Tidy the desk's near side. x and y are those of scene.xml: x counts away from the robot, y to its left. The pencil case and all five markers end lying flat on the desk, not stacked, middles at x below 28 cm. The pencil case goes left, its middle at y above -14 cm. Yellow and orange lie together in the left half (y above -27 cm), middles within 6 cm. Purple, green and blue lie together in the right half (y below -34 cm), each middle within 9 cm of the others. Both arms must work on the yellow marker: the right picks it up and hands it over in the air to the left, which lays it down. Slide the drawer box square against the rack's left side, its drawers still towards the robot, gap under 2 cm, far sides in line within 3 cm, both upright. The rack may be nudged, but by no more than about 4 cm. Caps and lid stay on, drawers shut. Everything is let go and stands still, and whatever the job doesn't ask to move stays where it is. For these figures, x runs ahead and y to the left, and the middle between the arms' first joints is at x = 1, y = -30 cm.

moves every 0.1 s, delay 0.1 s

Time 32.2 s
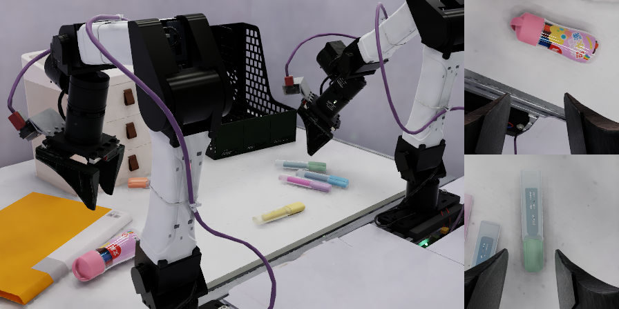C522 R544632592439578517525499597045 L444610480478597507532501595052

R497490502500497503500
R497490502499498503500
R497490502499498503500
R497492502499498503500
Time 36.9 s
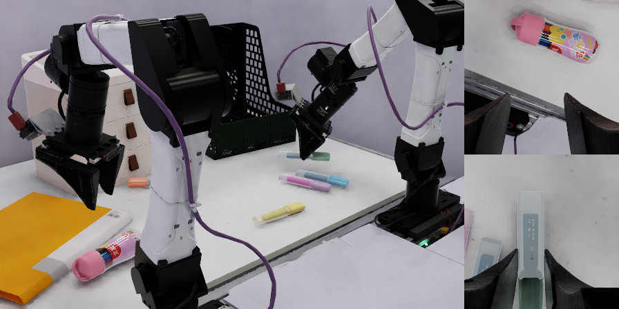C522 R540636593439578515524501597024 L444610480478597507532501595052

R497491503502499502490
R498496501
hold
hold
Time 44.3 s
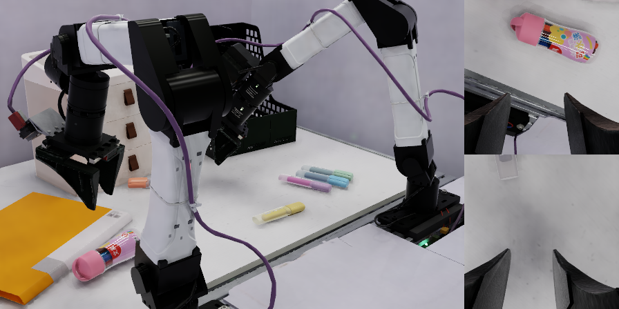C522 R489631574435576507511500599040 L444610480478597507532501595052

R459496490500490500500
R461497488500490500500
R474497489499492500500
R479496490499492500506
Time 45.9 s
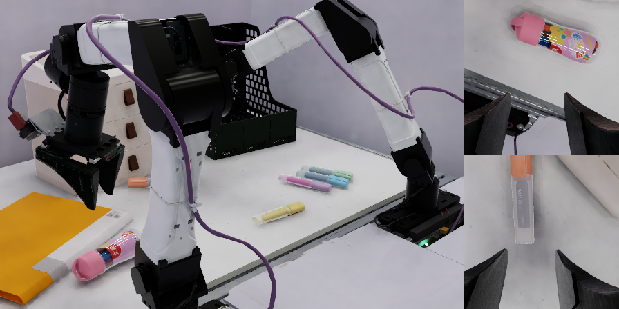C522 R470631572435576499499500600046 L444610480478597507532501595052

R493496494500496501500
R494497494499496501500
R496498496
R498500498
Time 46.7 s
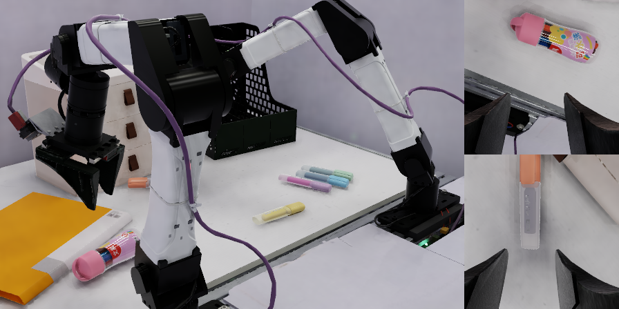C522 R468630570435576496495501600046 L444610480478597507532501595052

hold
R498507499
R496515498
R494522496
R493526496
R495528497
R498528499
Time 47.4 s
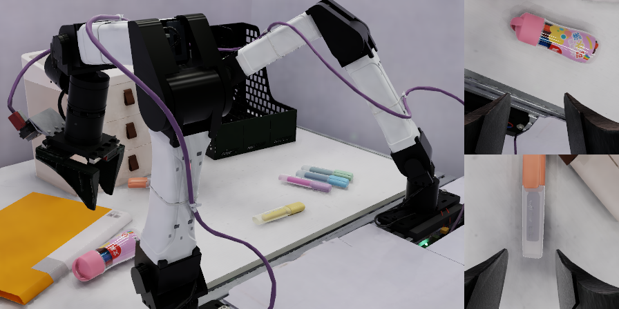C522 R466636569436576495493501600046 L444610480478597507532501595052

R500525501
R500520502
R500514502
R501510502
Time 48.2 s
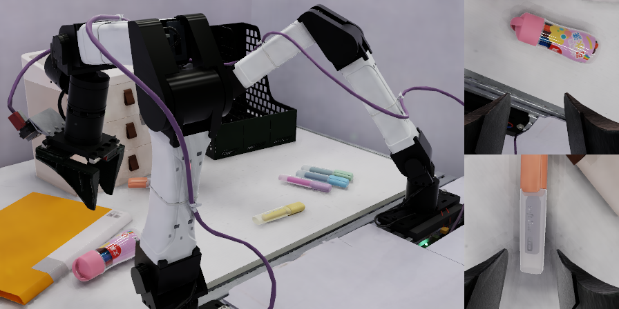C522 R465641569435576495493500600046 L444610480478597507532501595052

R504508501500502499460
R504507501500502499460
R501503502501502500466
R501502501501502500477
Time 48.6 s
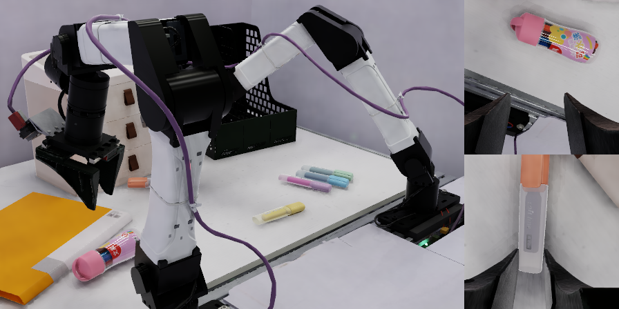C522 R466642569435575495494501600023 L444610480478597507532501595052

R502502501501501499477
R503502500500501499477
R507495496
R511488492
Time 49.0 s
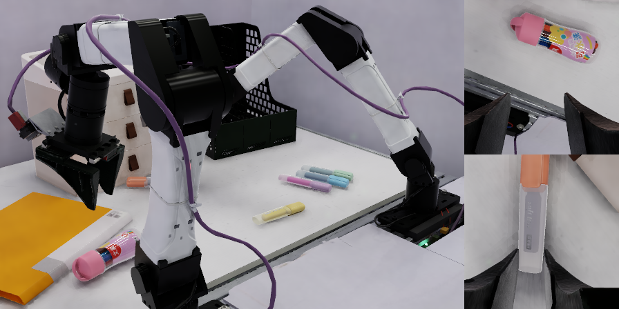C522 R465642569434575496494500600023 L444610480478597507532501595052

R520474484
R528461477
R522462481
R510464489
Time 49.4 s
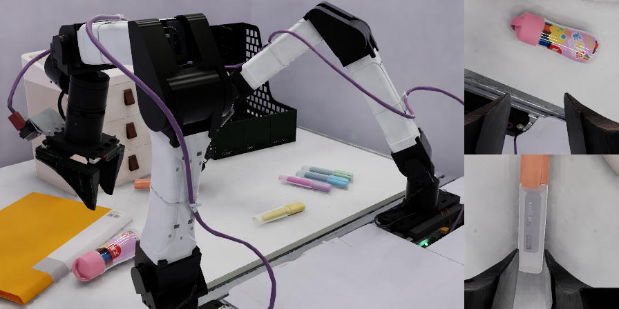C522 R471641565437577496495501600023 L444610480478597507532501595052

R501473498
R501483500
R501484500
R499484501
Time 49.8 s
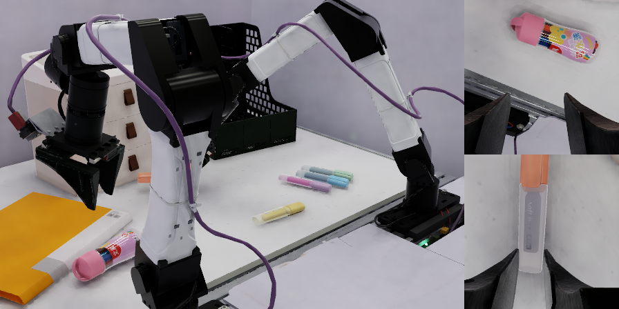C522 R473637563437578496495501600023 L444610480478597507532501595052

R497484501501500503490
R496487502501500503490
R496492502
R497496501
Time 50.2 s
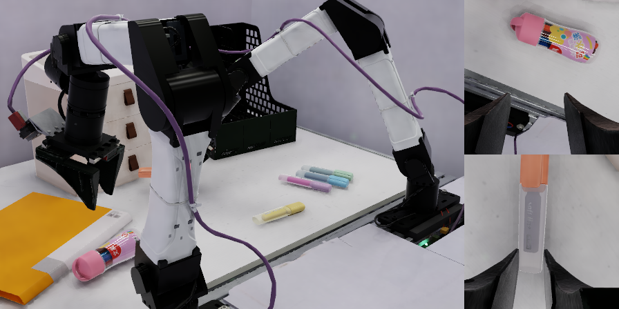C522 R473633563436576496495500600023 L444610480478597507532501595052

R497498501
R497498501
R497498501
R497498501
R498499501
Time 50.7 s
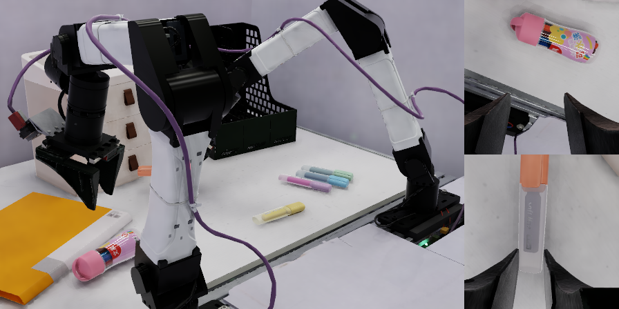C522 R473633563435576497495500600023 L444610480478597507532501595052

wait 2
R501502500
R501502500
R501502500
R501502500
R501502500
R501502500
R501502500
R507503487
R513503473
R515503471
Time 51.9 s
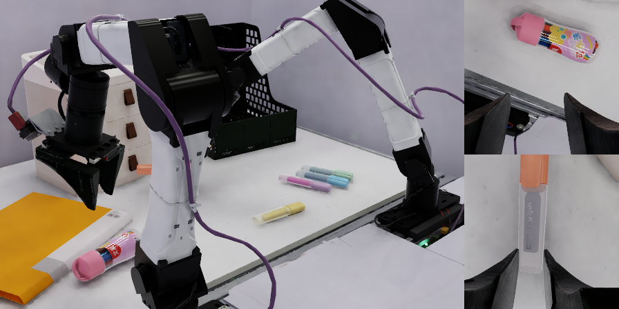C522 R474633562436577497496500600023 L444610480478597507532501595052

R516499463
R513495463500501503490
R517497461500503503490
R513498468500503503490
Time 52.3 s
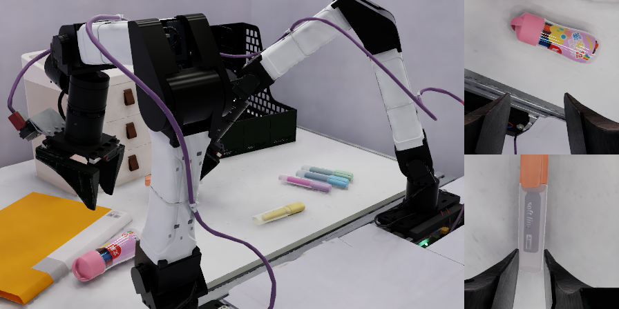C522 R479634550437577496494500600023 L444610480478597507532501595052

R513499468500503503490
R513500468500504503490
R518502462500504502490
R514500468499503502490
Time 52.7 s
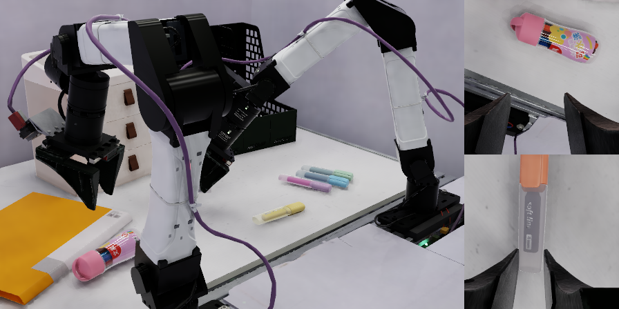C522 R484634539436577496495500600023 L444610480478597507532501595052

R513501468499503502490
R514503470500504502490
R518507467500504501490
R514506473500503501490
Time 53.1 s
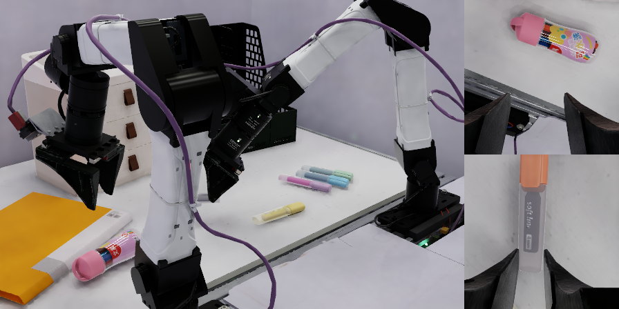C522 R488634529436577496495501600023 L444610480478597507532501595052

R511507482502506502490
R509509489504509503490
R508509493504508503490
R505512495503505503490
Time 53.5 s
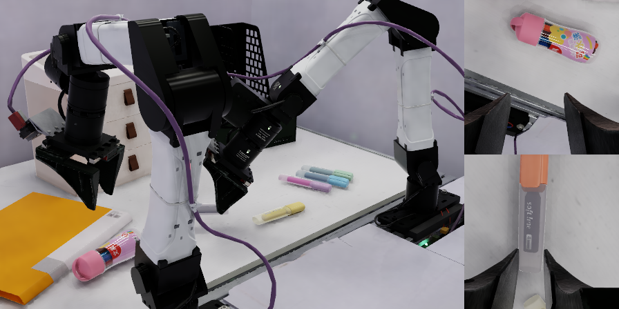C522 R492637521437577499498499600023 L444610480478597507532501595052

R500512501502504503490
R498513504501504503490
R500513503501503502490
R501516502
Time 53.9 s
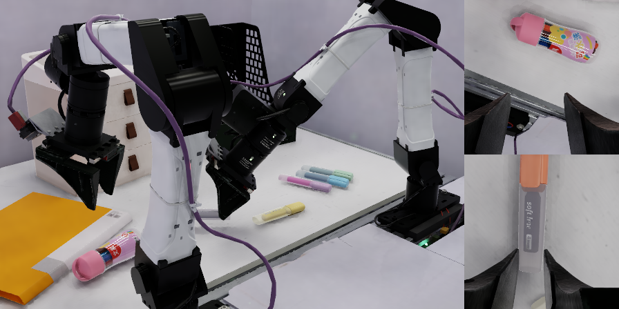C522 R492638521434575501500498600023 L444610480478597507532501595052

R502519502
R503519502
R504519499500500498490
R505518496498498497490
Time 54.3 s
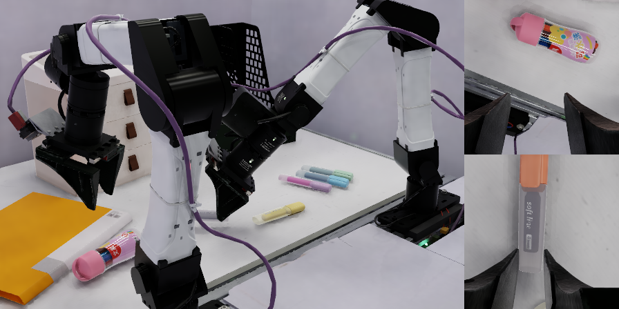C522 R491639521433574502501498600023 L444610480478597507532500595052

R505517493497497497490
R505517493497497497490
R506517495498498497490
R506516497499499497490
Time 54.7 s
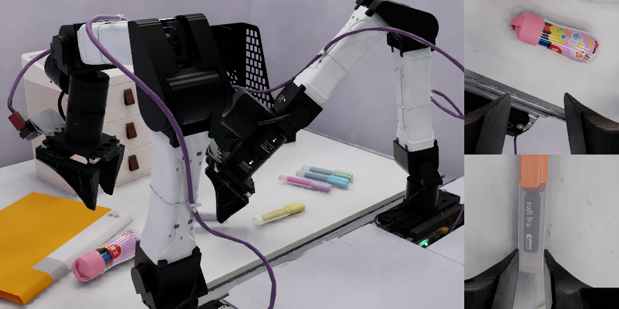C522 R491639520433574499499500600023 L444610480478597507532500595052

R506516498500499497490
R506516498500499497523
R506516498500500497523
R505514498500500497522
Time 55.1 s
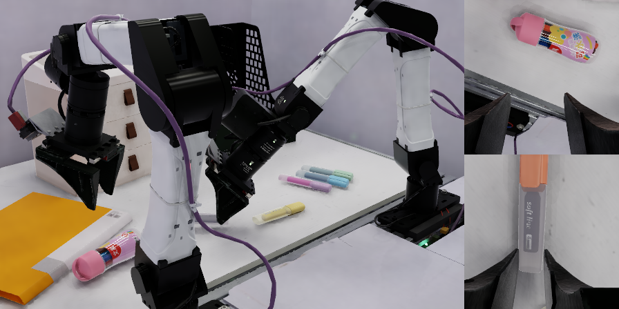C522 R492641520433574499499500600043 L444610480478597507532500595052

R504509498
R501503498
hold
hold
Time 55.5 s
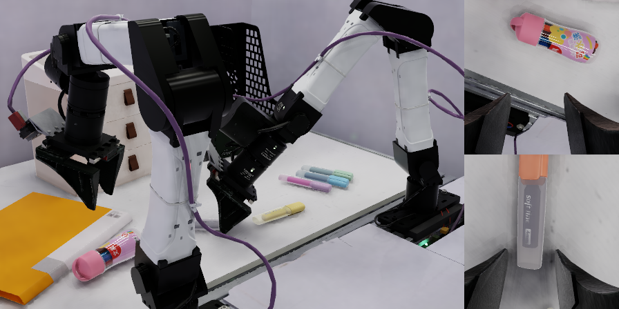C522 R493643520435576499499500600045 L444610480478597507532500595052

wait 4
R501496500
R501493500
R501482500
R501472501
R505462503500497501500
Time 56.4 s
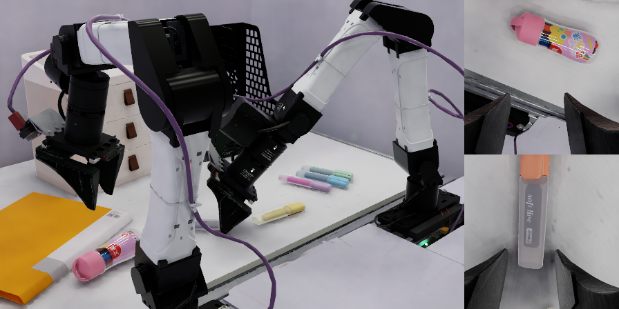C522 R494643520436577499499500600045 L444610480478597507532500595052

R507453505499494503500
R518459512499488505500
R529471520499483506500
R532485522500484504500
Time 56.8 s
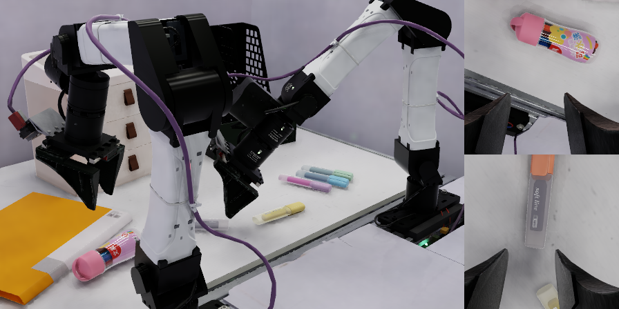C522 R496633520433574494493502600045 L444610480478597507532500595052

R537495522501481503500
R534495517501478505500
R533494515501478505500
R534492517500477506500
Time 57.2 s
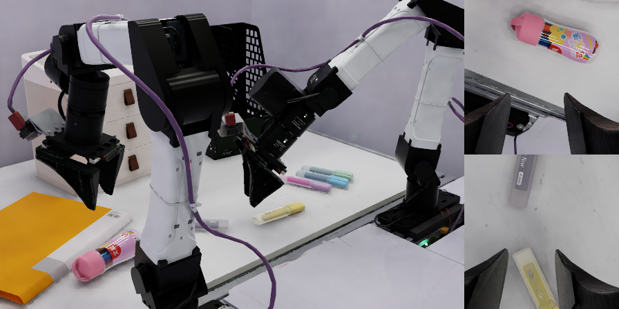C522 R509632528433572483478503597045 L444610480478597507532500595052

R535491516500475507500
R535495513500476505500
R537498510500476504500
R533498505499477503500
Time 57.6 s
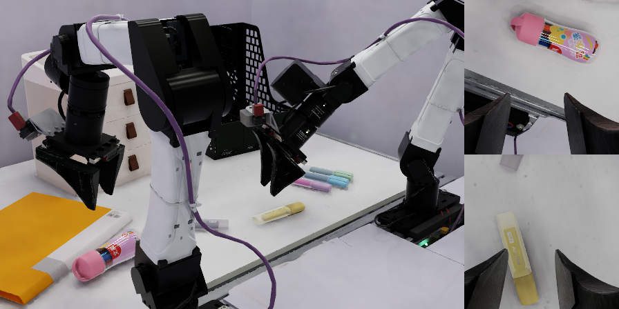C522 R517630535432568473463500593045 L444610480478597507532500595052

R532500503499479503500
R529500502499481502500
R526500499498483502500
R519499496498487501500
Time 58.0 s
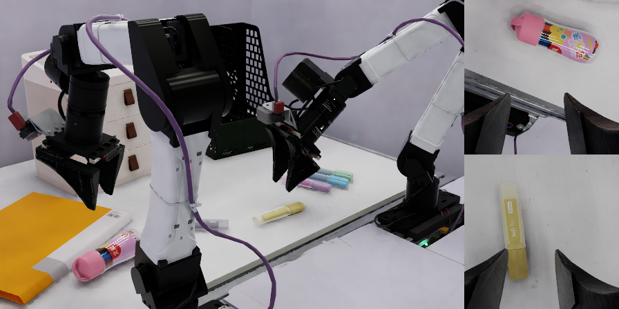C522 R524631539435566463450498586045 L444610480478597507532500595052

R517498496497489501500
R515497495497490501500
R515496498497491501500
R514495499497492501500
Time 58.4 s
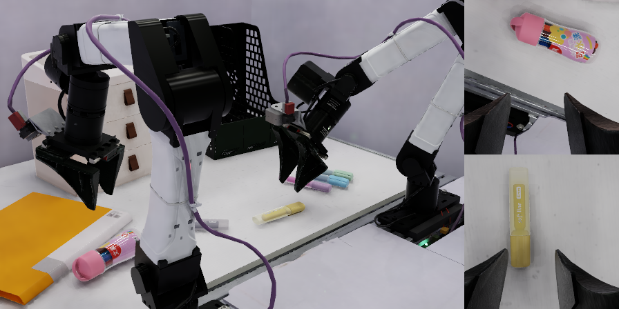C522 R528631539437566459444498583045 L444610480478597507532500595052

R513495498497492502500
R511494498497492502500
R508493497497494502500
R506493496497495501500
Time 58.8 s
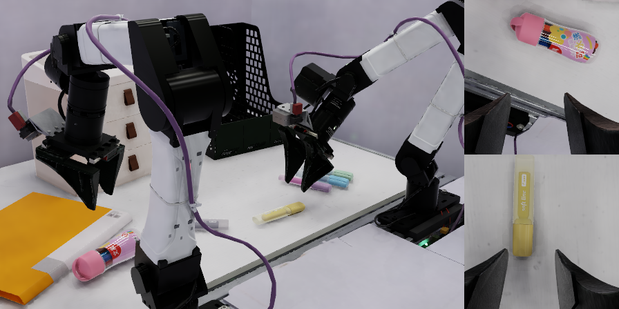C522 R531632540439566456440498580045 L444610480478597507532500595052

R503492496497496501500
R502492496497497501500
R501492497497498501500
R500491497497498501500
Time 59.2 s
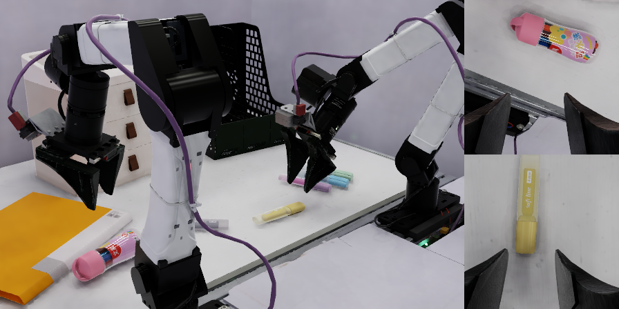C522 R531632540440566455438498579045 L444610480478597507532500595052

R500492498497499501500
R500494498
R501498498
R501499499
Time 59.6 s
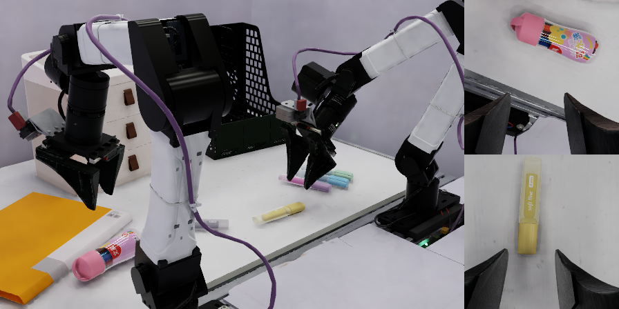C522 R531630539440564452438499578045 L444610480478597507532500595052

hold
hold
hold
hold
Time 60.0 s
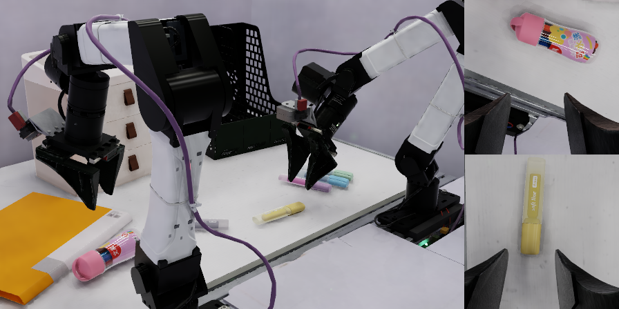C522 R532630539440564452437500578045 L444610480478597507532500595052

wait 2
R491508494501502501500
R484515486500504501500
R478523480500506501500
R477531477500508499500
R481532489501509499500
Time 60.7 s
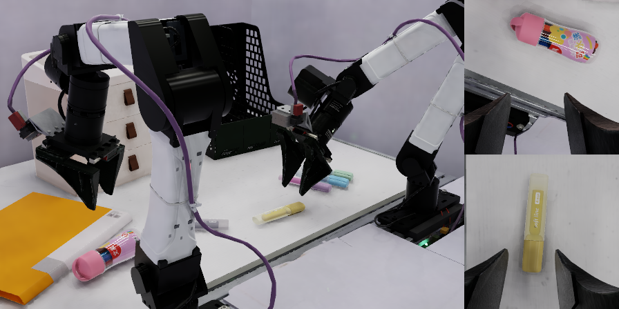C522 R527634532440562450437500577045 L444610480478597507532500595052

R485531500502509500500
R491525507502508501500
R494520506502506501500
R497514504502504501500
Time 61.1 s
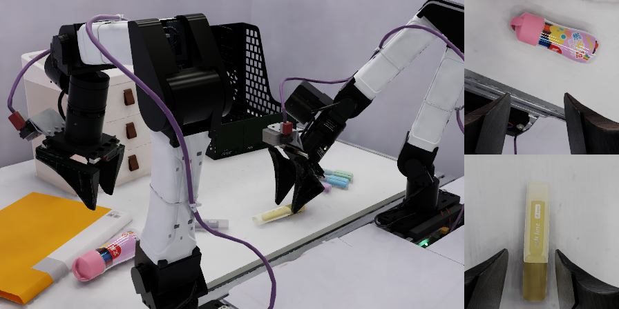C522 R524640531438563453441501580045 L444610480478597507532500595052

R499512503503504500500
R501511502502503499500
R503511501502503498500
R504511500502502498500
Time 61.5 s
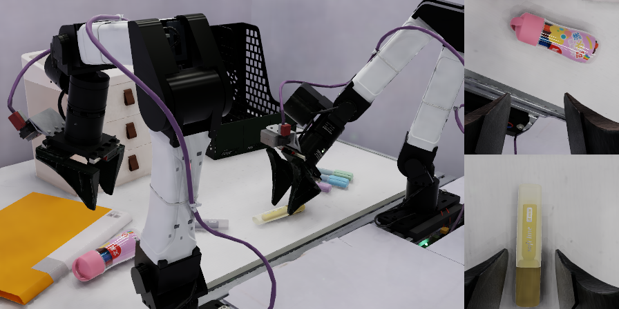C522 R523640532436562454442499581045 L444610480478597507532500595052

R504511500502502498500
R505511500502502498460
R505510500501502498460
R502506501501502498466
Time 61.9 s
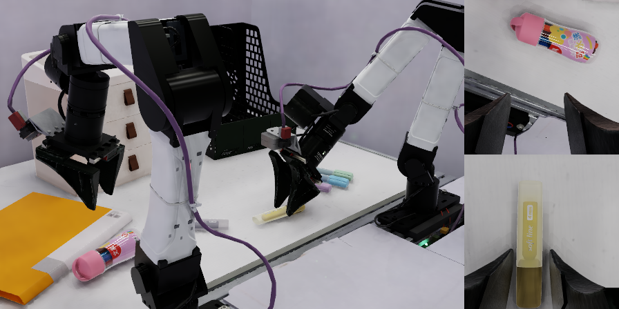C522 R523642532436562455442499582024 L444610480478597507532500595052

R502504501501501498477
R503504500501501498477
R504504500500500498477
R504497500
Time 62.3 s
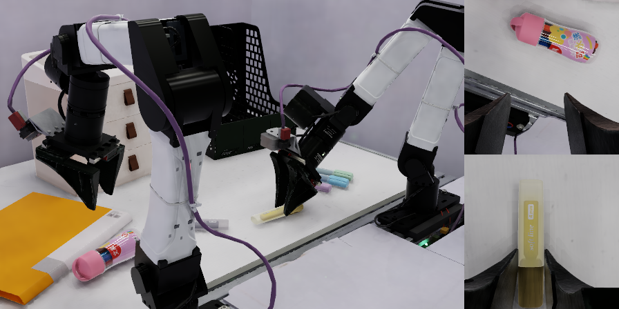C522 R523642532435562456443498582024 L444610480478597507532500595052

R505490500
R505476500
R504462500
R500463500
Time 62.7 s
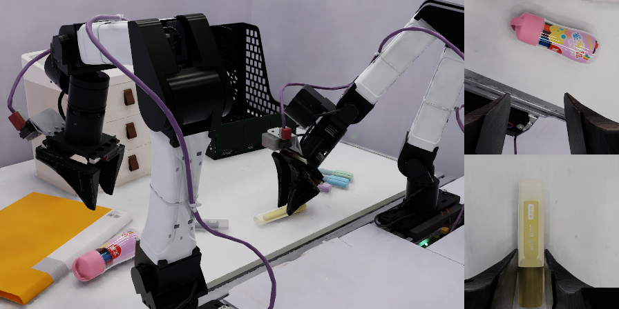C522 R525640532437565457444501583024 L444610480478597507532500595052

R496470501
R498484500
R499490499
R495488500
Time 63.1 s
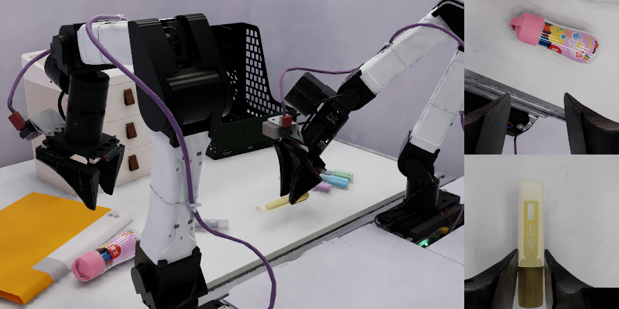C522 R526636532438566457444501583024 L444610480478597507532500595052

R493486501500499504490
R493486501500499504490
R493487501500499505490
R495491500500499504490
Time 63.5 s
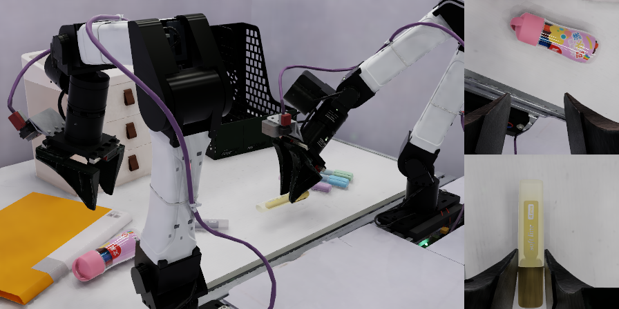C522 R524634532437565457444500583024 L444610480478597507532500595052

R498495498
R499498498
R499499498
hold
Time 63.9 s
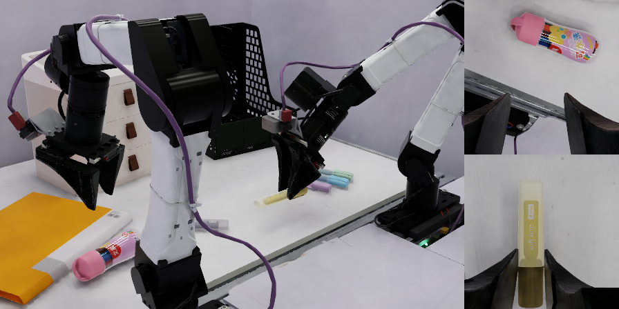C522 R524633532437564457443500582024 L444610480478597507532500595052

hold
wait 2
R494498497500503500490 L508501508500498498500
R489496493500506500490 L515503515500496496500
R480494488500511500490 L525506524499493494500
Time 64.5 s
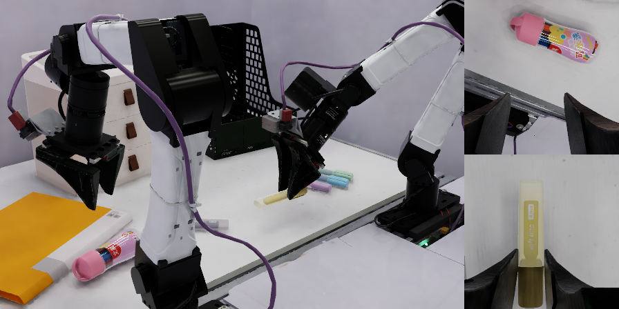C522 R524633531437564456443500582024 L444610481478597507532500595052

R474492486500516501490 L531507529499491492500
R468491488500520501490 L533506532499488492500
R472492496501519501490 L525503524500489493500
R469492497501521501490 L525502524500487493500
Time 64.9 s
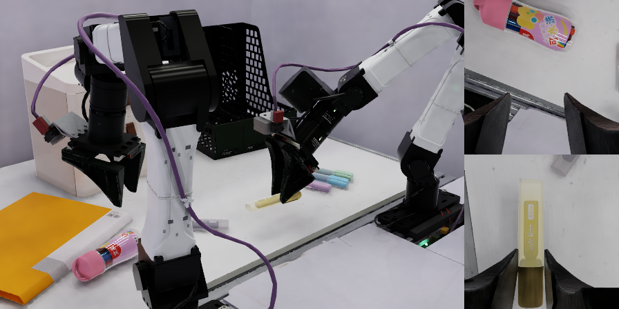C522 R518631524434563460449501586024 L455613490485599504528500596052

R468493495500523501490 L527503526500487493500
R466493490500524500490 L532504531499487492500
R470493494500521501490 L528504526499489493500
R468492496500523502490 L527504525499488492500
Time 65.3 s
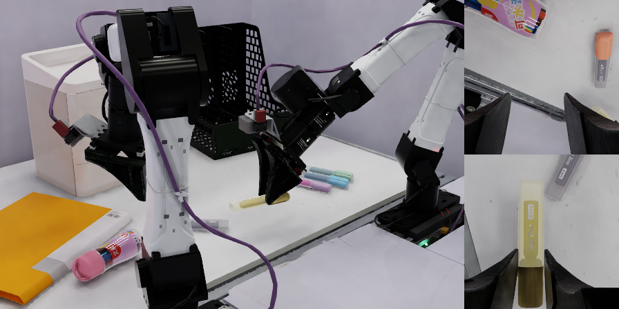C522 R511629518430564469461502592024 L463615499491600503520499598052

R467491495501524502490 L528504525499487492500
R466492491501524502490 L531504529499488492500
R470492494501521502490 L528504524498490493500
R472493497500522502490 L522503518498491494500
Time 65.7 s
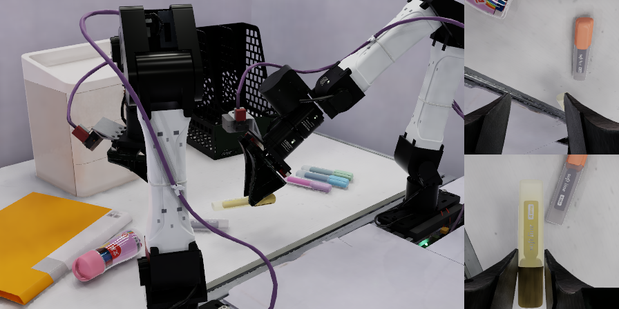C522 R503627513427565479474502597024 L472617506497600501512499599052

R475494499501522502490 L514501513499492495500
R476495497501520502490 L511500511499493496500
R480497497501518501490 L510500509499494497500
R485499501501516501490 L510500508499496497500
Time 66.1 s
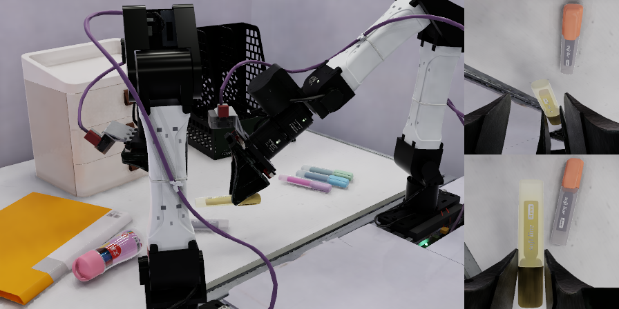C522 R497624511424563487485503599024 L475617509500600501507499600052

R488501503502514500490 L508500506499497498500
R491502503502513500490 L505499505499497498500
R492503503502512499490 L503499503
R492502502502511499490 L503499502
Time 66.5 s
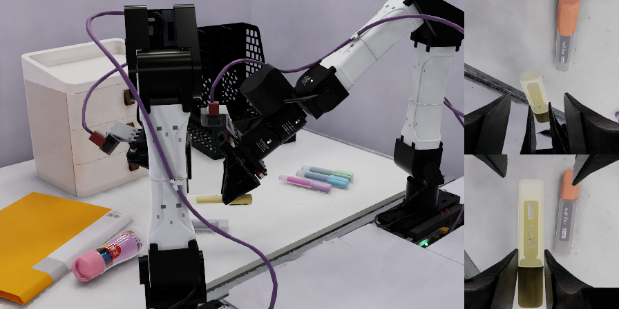C522 R493623509423563493494504600024 L476618511501600501504499600052

R492502502503511499490 L502499501
R493503503503510500490 L502499501
R496504504503509500490 L502499500
R498505506503508499490 L502500499
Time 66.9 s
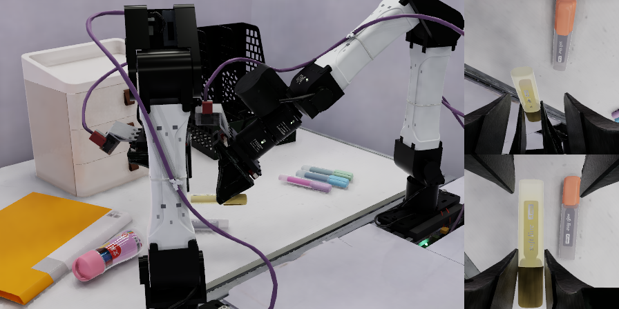C522 R491622508422563496498504600024 L477618512502600501503499600052

R498505507503507499490 L502500498
R498504506503506500490 L501500498
R499505506503506500490
R499505506503506500490
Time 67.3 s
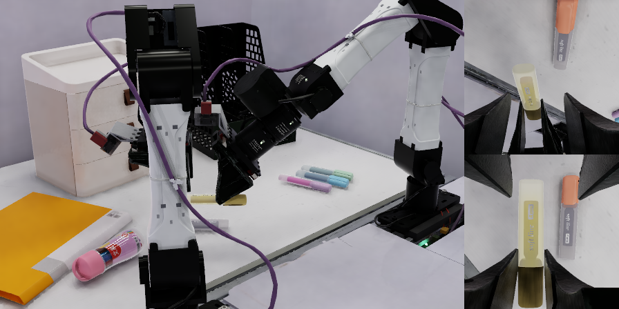C522 R491623508423563498500504600024 L477618511502600500503500600052

R499504505503505500490
R499503504502504500490
R499500503
R499499502
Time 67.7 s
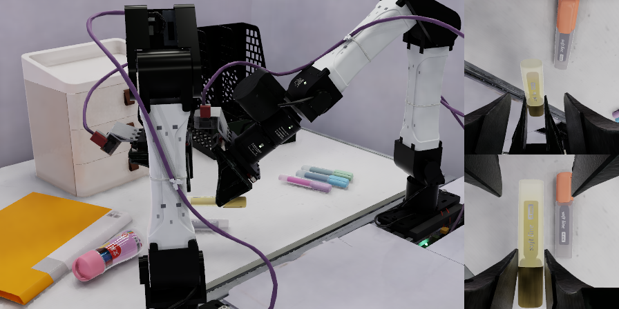C522 R491624509423564503504501600024 L477618511502600500503500600052

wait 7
L501505499
L503510499
L504514498500501500500
L505518496
